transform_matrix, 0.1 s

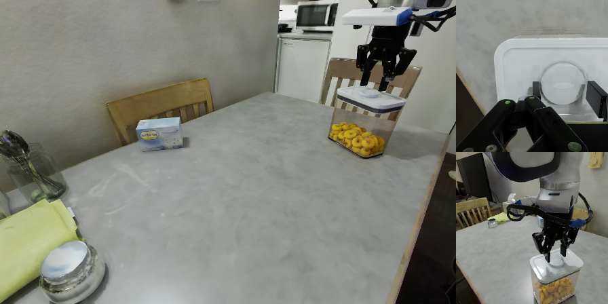R 516 -283 189, 0 0 -100, 91 -42 0, 53. Camera 371 419 365, 60 -59 -53, -71 -70 -3
matrix: 0.416 0.910 0.001 0.516 0.910 -0.416 0.003 -0.283 0.003 0.000 -1.000 0.189; gripper: 0.053

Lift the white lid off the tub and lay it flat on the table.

matrix: 0.421 0.907 0.000 0.518 0.907 -0.421 0.003 -0.285 0.003 -0.001 -1.000 0.182; gripper: 0.066
